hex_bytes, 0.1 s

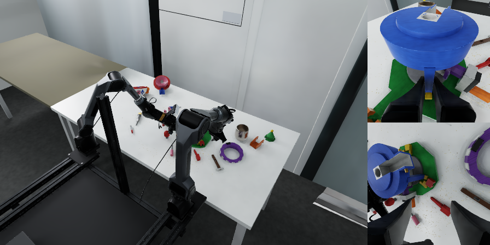R 132 813 905, -19 89 42, 62 44 -66, 59. L 6 895 1041, 86 50 -8, -9 0 -100, 12. Camera 948, 0 63 77, 100 -1 0

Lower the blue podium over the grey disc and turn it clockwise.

8008008008008008006837FE7EA8017C9802821FFF
